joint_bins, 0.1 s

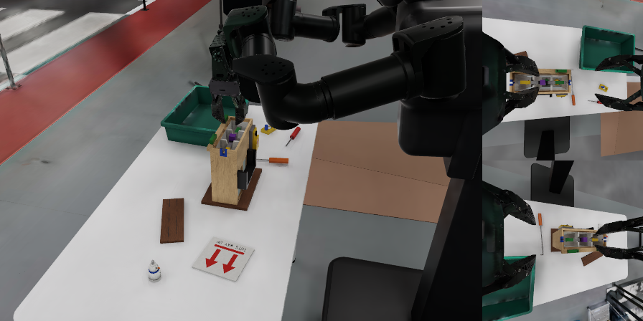R joints -50 -48 45 -104 6 42 87, 474 -193 205, 0 41 -91, 100 1 0, 79. L joints -80 21 -76 -101 1 77 -77, 474 1 233, 2 -24 -97, -100 -3 -1, 31. Camera 152 1109 837, 21 -82 -54, -97 -25 0

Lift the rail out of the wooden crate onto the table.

128 128 128 128 128 128 128 220 130 127 128 130 127 127 130 86
